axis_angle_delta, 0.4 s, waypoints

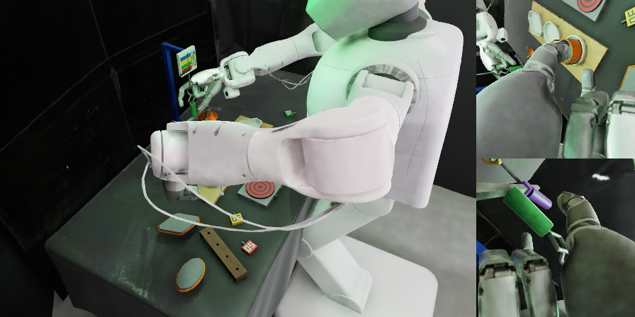R 559 43 179, -2 84 -54, -100 -2 -1, 55, tips -51 -64 201, -48 -131 200, -24 -79 95, -4 -82 90, 15 -87 80. L 338 350 236, -31 -71 -64, 53 43 -73, 32, tips -46 76 196, -45 117 196, -25 78 98, -4 80 93, 15 85 83. Camera -16 879 870, 32 -66 -68, -90 -43 -2

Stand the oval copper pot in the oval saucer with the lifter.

right position: 0.0 -0.2 0.2; rotation: 0.03 0.97 0.25 0.2; gripper: 5.8; thumb: 0.0 0.0 0.0; index: 0.0 0.0 0.0
left position: 0.0 0.0 0.0; rotation: 0.89 0.43 0.12 0.1; gripper: 3.4; thumb: 0.0 0.0 0.0; index: 0.0 0.0 0.0; middle: 0.0 0.0 0.0; ring: 0.0 0.0 0.0
